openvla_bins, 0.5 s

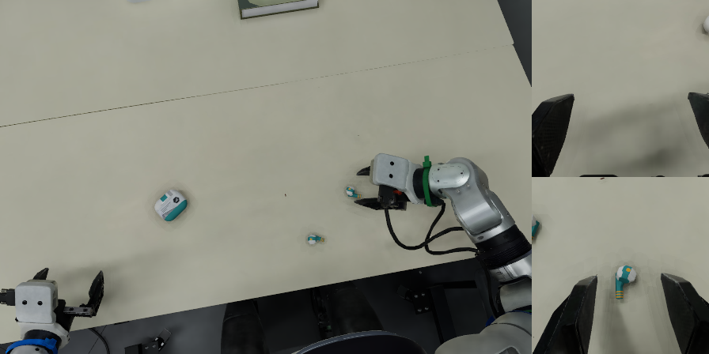R 168 20 745, -69 9 72, 15 -95 27, 44. L -312 160 685, 2 -63 77, 100 7 3, 81. Camera 763, -2 -26 -96

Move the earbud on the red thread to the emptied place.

125 132 142 128 128 128 139 128 128 128 128 128 128 255
